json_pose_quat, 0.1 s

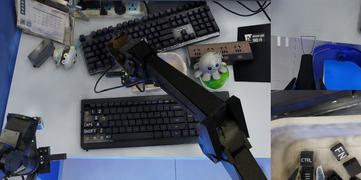R 452 22 20, 32 0 -95, 5 -100 2, 20. L 187 270 85, 19 2 -98, 7 -100 -1, 24. Camera 4 4 878, 43 3 -90, 0 -100 -3
{"right": {"position": [0.452, 0.022, 0.020], "rotation": [0.005, 0.987, 0.026, 0.160], "gripper": 0.020}, "left": {"position": [0.187, 0.270, 0.085], "rotation": [0.006, -0.995, -0.036, -0.094], "gripper": 0.024}}

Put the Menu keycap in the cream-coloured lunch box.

{"right": {"position": [0.454, 0.024, 0.022], "rotation": [0.000, 0.986, 0.025, 0.165], "gripper": 0.021}, "left": {"position": [0.187, 0.270, 0.086], "rotation": [0.007, -0.995, -0.036, -0.094], "gripper": 0.000}}
